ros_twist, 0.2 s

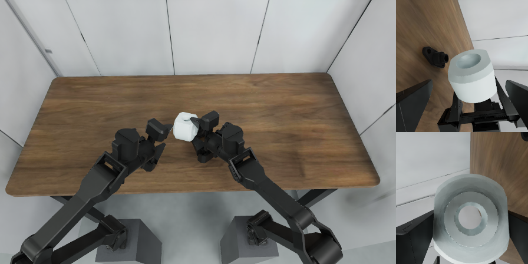R 302 -26 165, 71 68 -19, -31 6 -95, 67. L 259 58 184, 74 -54 -39, 23 -35 91, 84. Camera -135 -30 819, 54 -2 -84, -3 -100 0

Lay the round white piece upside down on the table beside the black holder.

right_twist: {linear: {x: -0.078, y: 0.095, z: 0.005}, angular: {x: 0.00, y: -0.01, z: 0.32}}
right_gripper: {position: 0.027}
left_twist: {linear: {x: -0.037, y: 0.035, z: 0.004}, angular: {x: -0.66, y: 0.19, z: 0.36}}
left_gripper: {position: 0.086}
